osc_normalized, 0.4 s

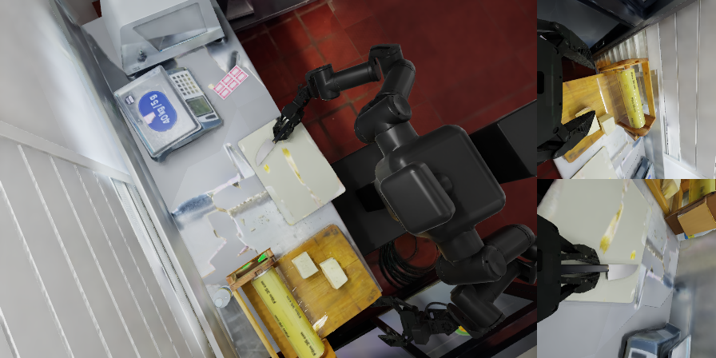R 191 -452 23, 64 27 -72, 38 -92 0, 21. L 259 333 253, 77 -23 -60, -26 -96 3, 95. Camera 431 -94 1454, -8 -14 -99, -89 46 0

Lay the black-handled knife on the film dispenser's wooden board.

[0.049, 0.163, 0.268, -0.005, 0.002, 0.048, 1.00, 0.000, 0.000, 0.000, 0.000, 0.000, 0.000, -1.00]
